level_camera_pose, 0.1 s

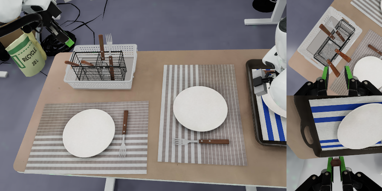R 401 696 433, 37 93 1, 9 -5 100, 16. L -334 582 667, 26 95 16, 55 -1 -83, 40. Camera 867, -9 82 57, 99 12 0
R600674358537593501509495600016 L416646417526595516555499417040

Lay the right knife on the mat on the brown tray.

R602675355534594499506499600000
